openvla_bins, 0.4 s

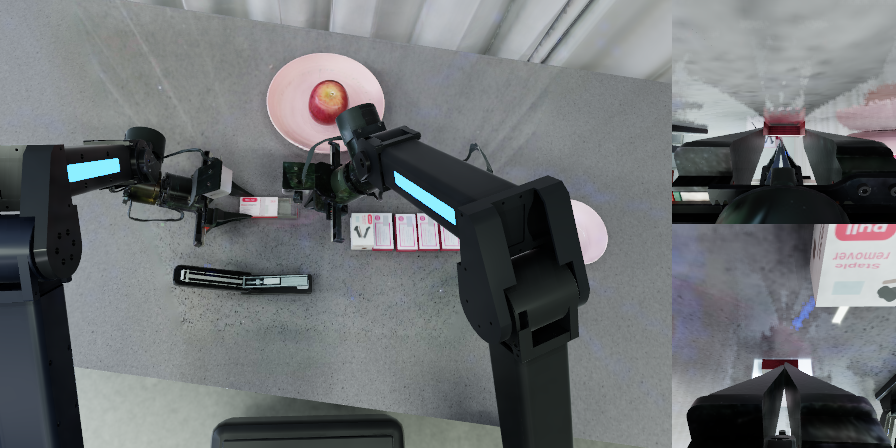R -44 -32 738, -59 27 76, 1 94 -33, 0. L -161 -32 747, 84 17 51, -2 -94 33, 36. Camera 715, 6 -33 -94

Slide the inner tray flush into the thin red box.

131 123 132 129 126 129 0 128 128 128 128 128 128 97
